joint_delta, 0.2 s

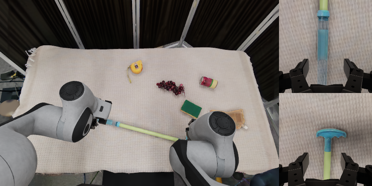R joints 0 -16 4 -167 1 151 56, 343 -231 118, 1 -1 -100, -99 14 -1, 52. L joints -4 -5 -4 -155 -1 150 46, 402 196 116, 1 0 -100, -99 14 -1, 58. Camera 232 -10 867, 39 2 -92, 8 -100 1

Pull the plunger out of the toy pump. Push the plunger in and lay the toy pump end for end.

R506537504499514533513500 L497541496518505516503501
